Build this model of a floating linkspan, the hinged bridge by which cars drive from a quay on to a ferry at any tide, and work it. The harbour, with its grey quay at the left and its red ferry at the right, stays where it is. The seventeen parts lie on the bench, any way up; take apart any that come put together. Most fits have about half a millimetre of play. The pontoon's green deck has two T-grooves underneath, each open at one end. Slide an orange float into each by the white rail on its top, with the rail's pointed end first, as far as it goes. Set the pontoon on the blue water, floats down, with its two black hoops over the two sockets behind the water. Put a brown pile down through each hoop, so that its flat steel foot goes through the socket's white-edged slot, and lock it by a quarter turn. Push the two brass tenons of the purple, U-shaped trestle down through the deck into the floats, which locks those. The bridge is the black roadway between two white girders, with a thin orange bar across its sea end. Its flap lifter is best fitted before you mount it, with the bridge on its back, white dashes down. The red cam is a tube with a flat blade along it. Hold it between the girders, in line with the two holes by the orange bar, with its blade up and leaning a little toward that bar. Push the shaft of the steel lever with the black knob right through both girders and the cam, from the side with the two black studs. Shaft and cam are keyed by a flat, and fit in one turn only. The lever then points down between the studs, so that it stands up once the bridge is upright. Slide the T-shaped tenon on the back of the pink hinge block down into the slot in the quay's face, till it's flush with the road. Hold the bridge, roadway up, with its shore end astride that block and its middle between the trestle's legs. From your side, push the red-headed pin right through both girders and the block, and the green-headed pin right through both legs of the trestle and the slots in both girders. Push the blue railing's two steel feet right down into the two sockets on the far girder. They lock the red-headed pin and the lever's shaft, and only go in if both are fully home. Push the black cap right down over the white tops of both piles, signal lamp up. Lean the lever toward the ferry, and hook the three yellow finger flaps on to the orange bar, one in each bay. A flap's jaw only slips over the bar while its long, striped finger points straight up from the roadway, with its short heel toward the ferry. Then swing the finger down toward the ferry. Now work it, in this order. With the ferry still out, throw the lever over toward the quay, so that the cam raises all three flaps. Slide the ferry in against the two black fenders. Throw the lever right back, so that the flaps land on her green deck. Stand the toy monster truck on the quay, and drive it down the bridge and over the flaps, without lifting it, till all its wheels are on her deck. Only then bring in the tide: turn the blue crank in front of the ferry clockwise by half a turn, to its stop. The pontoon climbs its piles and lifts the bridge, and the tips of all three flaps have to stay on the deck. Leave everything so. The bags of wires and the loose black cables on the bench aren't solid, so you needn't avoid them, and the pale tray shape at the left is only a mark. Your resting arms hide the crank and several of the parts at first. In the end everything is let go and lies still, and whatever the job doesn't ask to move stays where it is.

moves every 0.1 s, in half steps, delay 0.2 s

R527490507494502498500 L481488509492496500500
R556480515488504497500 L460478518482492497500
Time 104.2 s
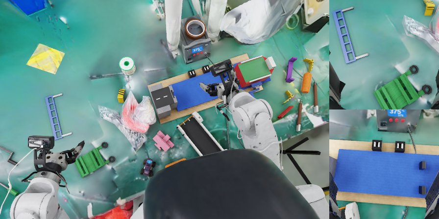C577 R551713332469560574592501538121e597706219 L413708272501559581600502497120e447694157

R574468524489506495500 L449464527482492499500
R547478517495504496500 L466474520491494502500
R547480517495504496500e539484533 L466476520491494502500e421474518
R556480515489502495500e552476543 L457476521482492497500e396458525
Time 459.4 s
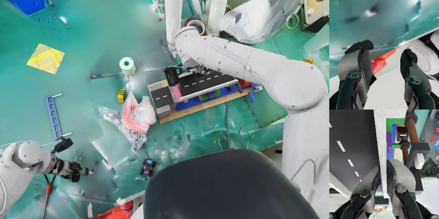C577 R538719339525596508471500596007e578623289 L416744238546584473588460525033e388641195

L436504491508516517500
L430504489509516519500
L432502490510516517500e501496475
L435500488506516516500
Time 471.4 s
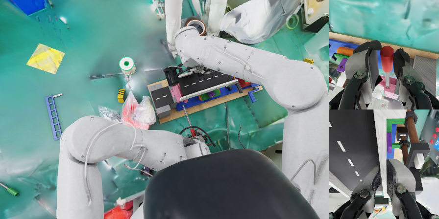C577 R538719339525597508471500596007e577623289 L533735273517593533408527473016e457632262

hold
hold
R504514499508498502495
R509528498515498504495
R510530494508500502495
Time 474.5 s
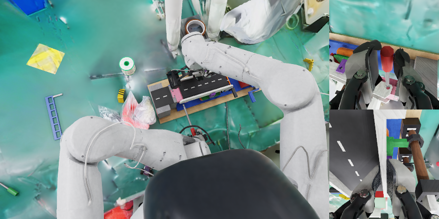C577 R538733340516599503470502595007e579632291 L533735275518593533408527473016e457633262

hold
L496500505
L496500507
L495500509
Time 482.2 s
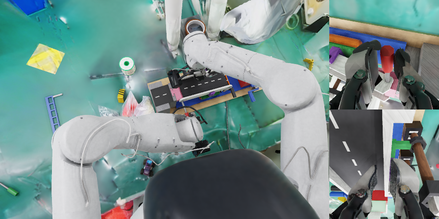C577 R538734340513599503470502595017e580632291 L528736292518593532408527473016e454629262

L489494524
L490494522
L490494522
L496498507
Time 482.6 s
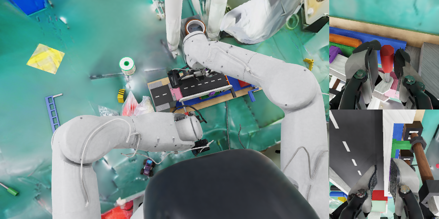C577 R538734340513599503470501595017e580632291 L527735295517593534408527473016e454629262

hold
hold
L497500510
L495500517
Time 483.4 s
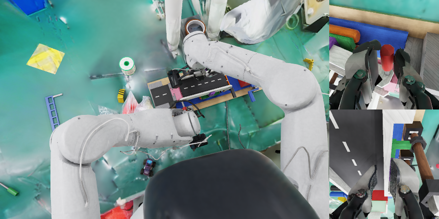C577 R538734340513599502470502595017e580632291 L525735298515593534407525472016e455628262

L500500506496500514500
L499500504493500519500e552484498
L503500505501500496500e509486498
L502498509511500474500
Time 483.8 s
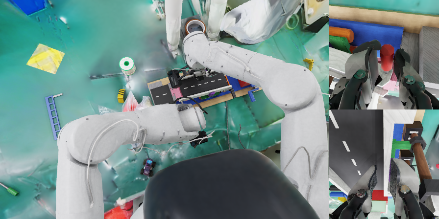C577 R538734340513599502470502595017e580632291 L524735300507595531406516472016e458628262

L497498503512500464500
L497498503512500464500
L495500503504498486500
L495500503498498508500
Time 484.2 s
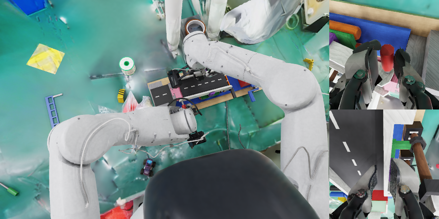C577 R538734340513599502470502595017e580632291 L525735301526589537411537474016e454627262

L501498504494500523500
L501498504489500532500
L502498507492500529500
L502498509494500521500
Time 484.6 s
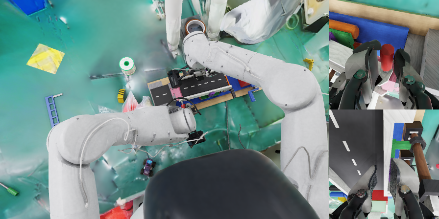C577 R538734340513599502470502595017e580632291 L524735301513594533407523472016e455626262

L503498505501500496500
L503498503509500474500
L500498500506500479500
L499500498502500492500
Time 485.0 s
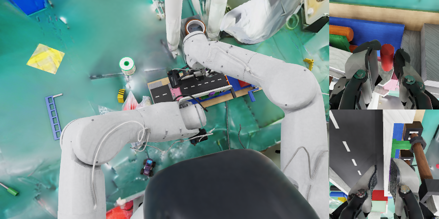C577 R538734340513599502470502595017e580632291 L524735302514593533407524472016e460626262

L503500497
L503500497
L503500497
L503500497
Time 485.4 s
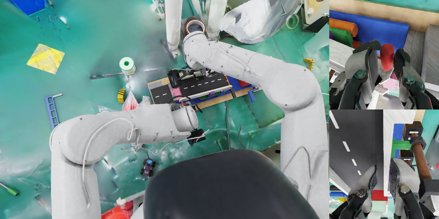C577 R538734340513599502470502595017e580632291 L524735302517592535408527472016e455626262

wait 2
L501500498500500500504
L500500500
L500500500500500500514
L500500500498500499506
hold
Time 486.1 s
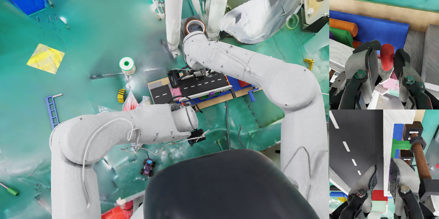C577 R538734340513599502470502595017e580632291 L524735302517592535408527473017e455626262

L496498505
L497498503
hold
hold
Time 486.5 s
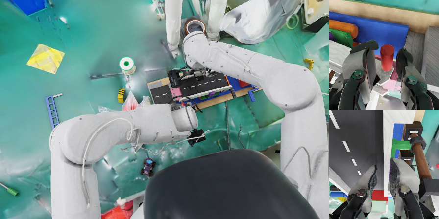C577 R538734340513599502470502595017e580632291 L524735302517593534408527472022e455626262

L501502498
L504502495
L504502495
L502502494
L502502494500500500494
L501502496500500500494
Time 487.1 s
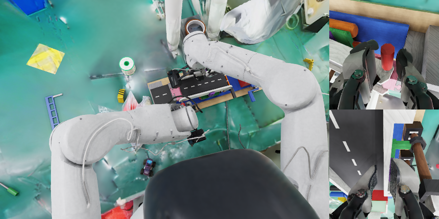C577 R538734340513599502470502595017e580632291 L524735302517592534408527472022e455626262

L501502496500500500489
L501500496500500500490
L501500496500500500491
L501500498500500500495
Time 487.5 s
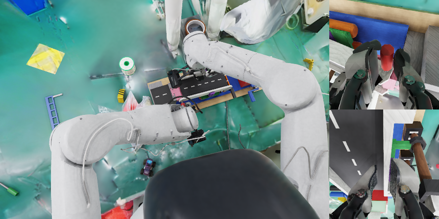C577 R538734340513599502470502595017e580632291 L524735302517592535408527472016e455626262

L500500500500500500495
L500500500500500500494
L500500500500500500504
hold
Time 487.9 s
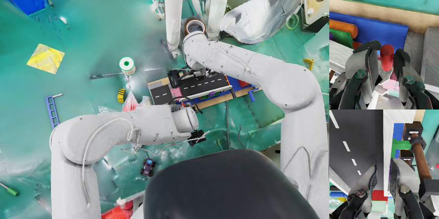C577 R538734340513599502470502595017e580632291 L524735301517592535408527472016e455626262

hold
L498500506500500500508
L497500510
L497500512
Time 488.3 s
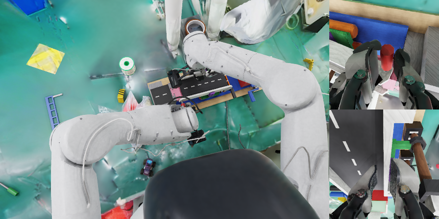C577 R538734340513599502470502595017e580632291 L524735301517592534408527472016e455626262

L494500513
L493500517
L493500519
L493498517
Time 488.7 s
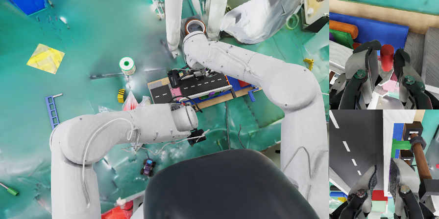C577 R538734340513599502470502595017e580632291 L524735302517593533408527472016e455626262

L493498517
L494498515
L494498515
L494498515
L494498515
L494498515
L494498513
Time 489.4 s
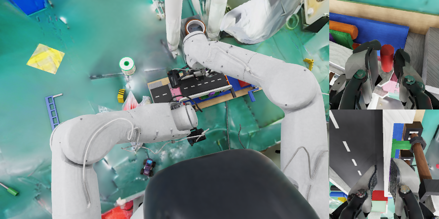C577 R538734340513599502470502595017e580632291 L524736302517593533408527472016e455626262

L497500503
hold
hold
L500500500500502500504
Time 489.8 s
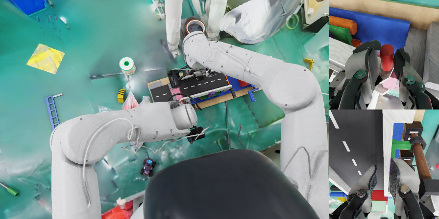C577 R538734340513599502470502595017e580632291 L523735304517592535408527472016e455626262

hold
L500500500500500500514
L500500500500500500506
hold
hold
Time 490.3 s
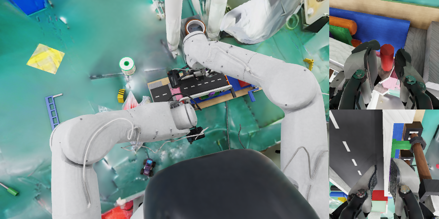C577 R538734340513599502470502595017e580632291 L523735304517592535408527473025e455626262

hold
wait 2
L501498496
L502498492
L502498494
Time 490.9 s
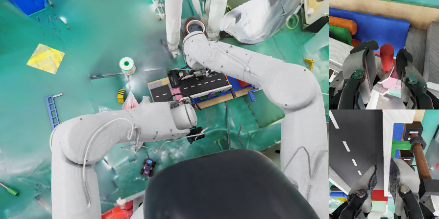C577 R538734340513599502470502595017e580632291 L523735304517592535408527473022e455626262

L503498497
L502498501500500500494
L502500501500500500494
L502500501500500500489
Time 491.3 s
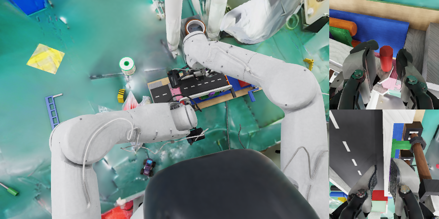C577 R538734340513599502470502595017e580632291 L523735303517592535408527473020e455626262

L502500501500500500490
L500500500500500500491
L500500500500500500495
L500500500500500500495
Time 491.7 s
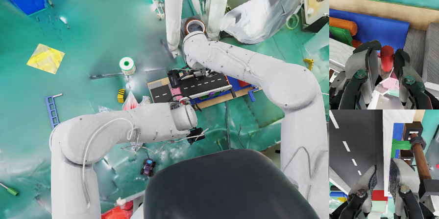C577 R538734340513599502470502595017e580632291 L523735304517592535408527473016e455626262

L500500500500500500495
L500500500500500500504
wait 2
L499500504500500500508
L498500508
L498500506
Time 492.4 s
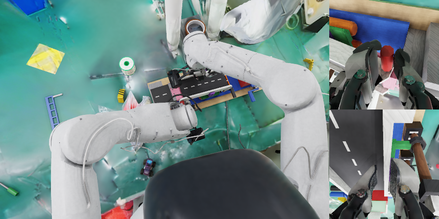C577 R538734340513599502470502595017e580632291 L523735304517592535408527473016e455626262

L498500506
L498500506
L498500506
L498498506
L498498506
L499500504
hold
L499498504
L499498504
L499500504
hold
L499500504
L499498504500500500514
L499498504500500500514
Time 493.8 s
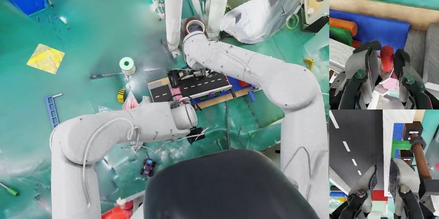C577 R538734340513599502470502595017e580632291 L524735304517593534408527473016e455626262

L499500498500500500509
L499502496
L499502496
hold
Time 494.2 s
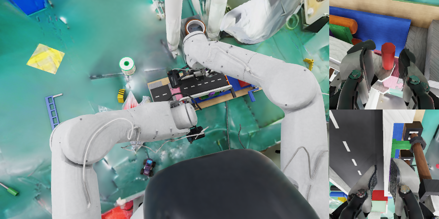C577 R538734340513599502470502595017e580632291 L523735305517592535408527473029e455626262

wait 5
R499500502 L496476491
R498500506501502502500 L492454483
R498500508 L494434484
R500500508 L494428484
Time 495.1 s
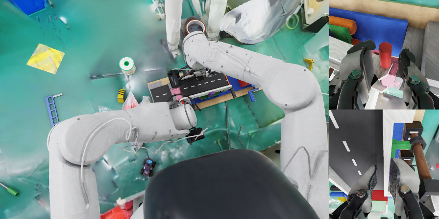C577 R538734340513599502470502595017e580632291 L522733303517592534408527473029e454624262

R498498508 L495428486
R496498505501500502484 L472454480508496502500
R497498503501500502484 L449476476514492504500
R499498502502500501494 L441490465512494503500
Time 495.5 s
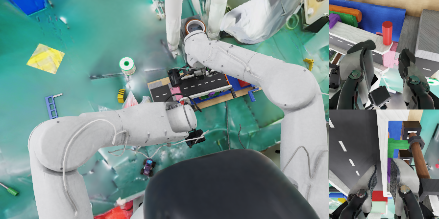C577 R538734341512599503470501596007e580632291 L519719300516591537408527472029e447615259

R499498502501500498495 L437500466514492504500
R499496502501500496495 L434508467517488505500
R499496502e485488500 L433514463517488507500
Re488488499 L458512472509494505500
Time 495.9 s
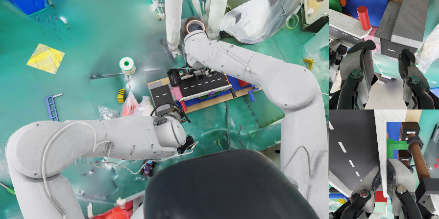C577 R538734341512599503471501596007e579632291 L506718294510587549410528468029e440612257

R501494502501500496495 L456512471508494502500
R499494502502500494495 L445508475514490502500
R499494502 L433514463514490504500e458530493
L457512474508494502500e471528494
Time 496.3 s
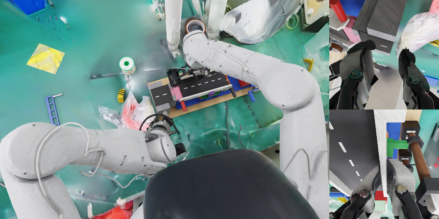C577 R538733341514599503471501596007e578631291 L496719289505582557411530465029e435614256

L456514471504494501500
L445510475510494503500
L431516465510492503500
L455512473504494501500
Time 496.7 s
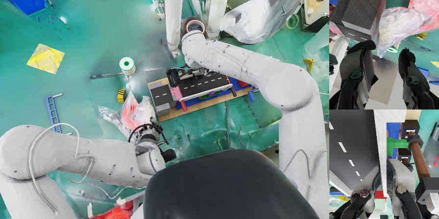C577 R538733341515599504470501596007e577631290 L485721285501577564412531463029e429617254

L455512473502496501500
L445508473506496500500
L429514464506492502500
L455512475501494502500
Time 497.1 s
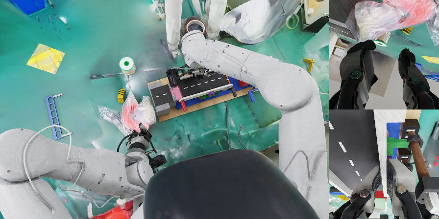C577 R538733341515599504470501596007e577630290 L476723280499574567414533462029e425619252

L455512475502494501500e470514481
L445510475506494500500e459516474
Re492490500 L430516462504492501500
Re490490499 L455510473
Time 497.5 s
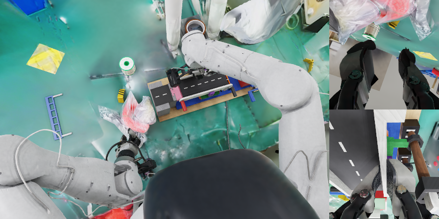C577 R538733341515599504471501596007e577630290 L466724276496572570415534460029e418621248

L453510475502494501500
L443510474504492499500
L428514466504490499500e452512456
L455510475502494501500e461512462
